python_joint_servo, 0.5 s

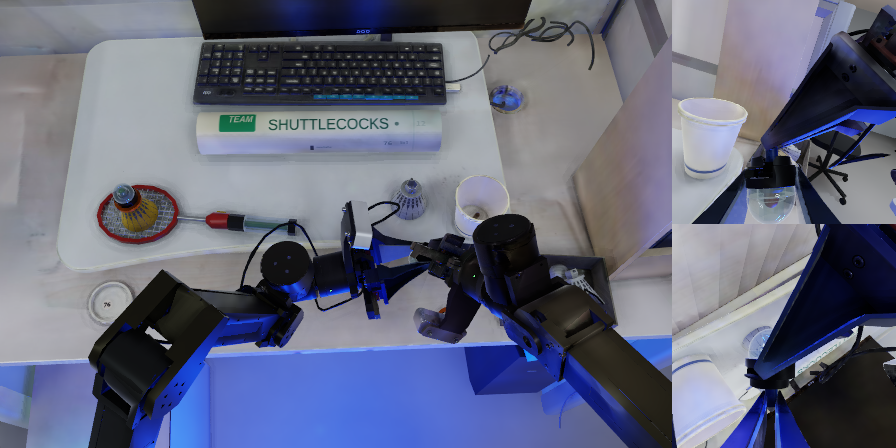R joints 25 68 49 -20 -1 -135, 330 -142 170, 66 33 -68, 14 83 54, 7. L joints -38 125 58 77 44 -23, 325 -121 143, 12 -98 13, -94 -7 33, 32. Camera 14 5 909, 43 -2 -90, -5 -100 -1
right.servo_j([0.437, 1.191, 0.850, -0.351, -0.014, -2.349])
right.gripper.move(0.007)
left.servo_j([-0.664, 2.190, 1.021, 1.345, 0.769, -0.403])
left.gripper.move(0.032)

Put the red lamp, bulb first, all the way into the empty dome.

right.servo_j([0.447, 1.195, 0.836, -0.333, -0.006, -2.339])
right.gripper.move(0.019)
left.gripper.move(0.000)
